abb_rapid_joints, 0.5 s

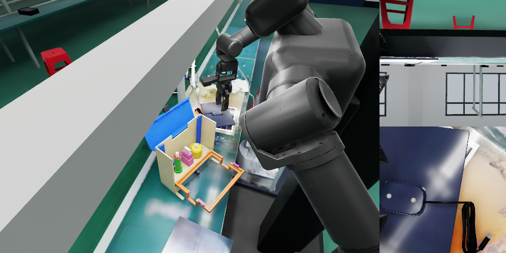R joints -48 -83 74 -123 -74 66 -5, 264 -374 63, 1 1 -100, 68 -74 0, 58. L joints 44 25 -34 -67 139 -18 -89, 31 327 4, 97 22 0, 0 0 100, 28. Camera 47 545 788, 29 -67 -69, -92 -40 0
T_ROB_R: MoveAbsJ [-48.0,-83.0,74.3,-123.2,-73.7,66.2,-4.7], vmax, fine, tool0;
T_ROB_R: g_MoveTo 57.7;
T_ROB_L: MoveAbsJ [44.3,24.5,-33.6,-67.3,138.6,-18.2,-89.2], vmax, fine, tool0;
T_ROB_L: g_MoveTo 28.2;

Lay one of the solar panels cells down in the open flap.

T_ROB_R: g_MoveTo 58.3;
T_ROB_L: MoveAbsJ [44.8,24.6,-33.4,-68.1,138.4,-18.7,-88.6], vmax, fine, tool0;
T_ROB_L: g_MoveTo 0.0;
